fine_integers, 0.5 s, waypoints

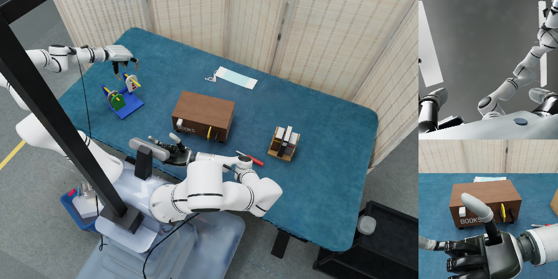R 211 50 240, 7 59 81, -9 81 -58, 98, tips -5 68 144, -11 155 151, -15 87 76, -34 78 72, -51 80 66. L 468 370 176, -11 -32 -94, 94 -33 0, 73, tips 5 77 139, 18 142 151, 21 87 84, 37 78 73, 54 80 67. Camera -237 -341 1155, 48 22 -85, 42 -91 1
21104,4970,23970,-6251,975,666,9846,-496,6760,14447,-1150,15475,15132,-1540,8675,7638,-3426,7848,7248,-5148,8044,6628,46783,37039,17588,23800,16844,-4128,7336,540,7707,13877,1849,14160,15137,2123,8667,8376,3704,7771,7264,5430,7989,6716

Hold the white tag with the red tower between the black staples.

20404,6137,24964,-6249,45,488,10400,-496,6871,14402,-1166,15372,15154,-1540,8675,7638,-3422,7852,7238,-5146,8046,6625,46790,36944,17580,23818,16809,-4174,8008,538,7721,13868,1852,14144,15138,2122,8667,8375,3702,7772,7259,5429,7989,6716
